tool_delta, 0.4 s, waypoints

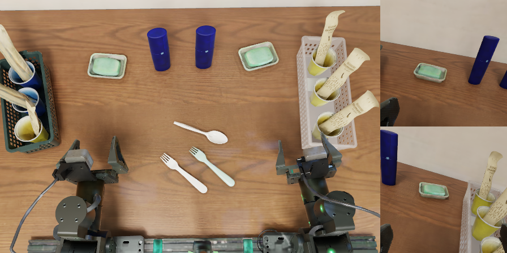R 257 715 203, -11 11 99, 96 -26 13, 92. L -220 704 195, -1 9 100, 98 -19 3, 92. Camera 900, 0 95 32, 100 0 0

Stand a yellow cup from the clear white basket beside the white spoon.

R505509503505485495439
